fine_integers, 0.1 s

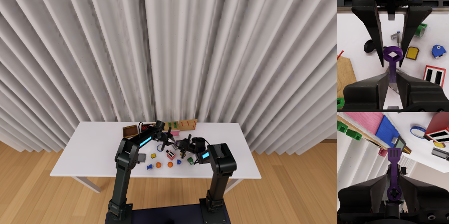R 384 -95 147, 58 76 -31, -79 43 -43, 22. L 399 -75 135, 3 -68 -73, -80 42 -43, 9. Camera -112 -5 1016, 68 -4 -73, -6 -100 0
38420,-9542,14656,-12116,14544,3077,2172,39859,-7466,13487,12080,-23827,9676,925

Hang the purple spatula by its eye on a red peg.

38482,-9419,14745,-12121,14541,3091,0,39886,-7470,13498,12077,-23823,9670,0
